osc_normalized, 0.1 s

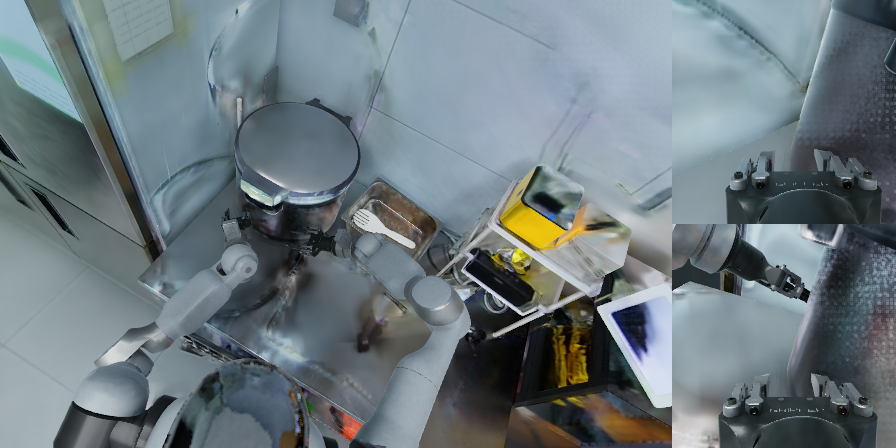R 618 50 104, 16 85 -51, 98 -6 20, 47. L 667 257 109, 83 34 -44, 47 -86 22, 46. Camera -5 -5 1189, 56 -6 -83, 20 -96 21

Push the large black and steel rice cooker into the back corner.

[0.007, -0.001, 0.009, 0.000, 0.000, 0.000, 0.00, 0.003, -0.009, 0.003, 0.000, 0.000, 0.000, 0.01]
